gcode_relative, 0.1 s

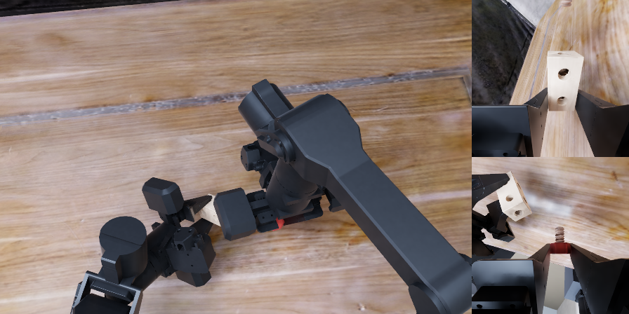R 304 -76 140, -16 15 -98, 19 -97 -17, 21. L 355 24 84, 62 -68 -39, -65 -16 -75, 25. Camera 157 -4 766, 38 -4 -92, -11 -99 -1

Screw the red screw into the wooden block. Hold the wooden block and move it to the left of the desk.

T1 G91 G1 X-2.7 Y1.8 Z1.1 A0.3 B0.1 C1.2 S0.0
T2 G91 G1 X-1.5 Y-2.1 Z-0.1 A-1.1 B-0.9 C-0.2 S0.0
